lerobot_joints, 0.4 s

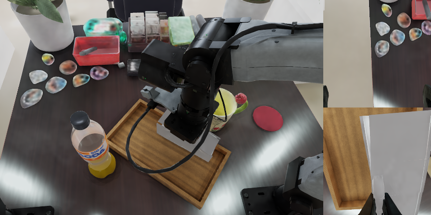R joints 58 88 67 -68 1 9, 142 -87 114, 2 0 -100, 76 -66 1, 9. L joints 13 77 98 -84 6 10, 272 357 311, 46 0 -89, 2 -100 1, 98. Camera -82 8 562, 55 -9 -83, -9 -99 4
{"right_j1.pos": 58.1, "right_j2.pos": 88.2, "right_j3.pos": 66.9, "right_j4.pos": -68.1, "right_j5.pos": 0.7, "right_j6.pos": 8.9, "right_grip.pos": 9, "left_j1.pos": 13.0, "left_j2.pos": 76.8, "left_j3.pos": 97.6, "left_j4.pos": -84.1, "left_j5.pos": 5.7, "left_j6.pos": 10.5, "left_grip.pos": 100}

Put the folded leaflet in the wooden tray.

{"right_j1.pos": 62.3, "right_j2.pos": 92.8, "right_j3.pos": 59.7, "right_j4.pos": -57.9, "right_j5.pos": 0.2, "right_j6.pos": 12.5, "right_grip.pos": 0, "left_j1.pos": 13.0, "left_j2.pos": 76.8, "left_j3.pos": 97.6, "left_j4.pos": -84.1, "left_j5.pos": 5.7, "left_j6.pos": 10.5, "left_grip.pos": 100}
